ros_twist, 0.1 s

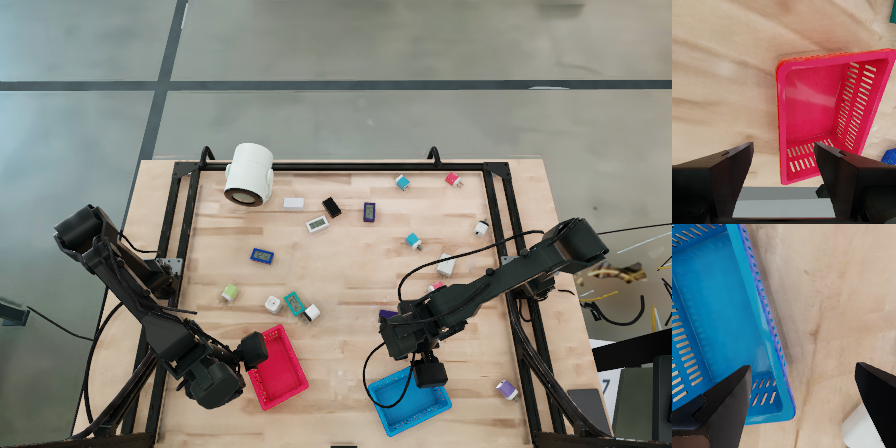R -174 -158 83, -26 8 -96, 96 12 -25, 54. L -210 222 84, -10 -36 -93, 42 -86 29, 53. Camera -292 21 1027, 43 0 -91, 0 -100 0

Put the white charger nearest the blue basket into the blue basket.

right_twist: {linear: {x: 0.109, y: -0.107, z: 0.004}, angular: {x: -0.30, y: -0.43, z: -0.97}}
right_gripper: {position: 0.054}
left_twist: {linear: {x: 0.000, y: 0.000, z: 0.000}, angular: {x: 0.00, y: 0.00, z: 0.00}}
left_gripper: {position: 0.054}
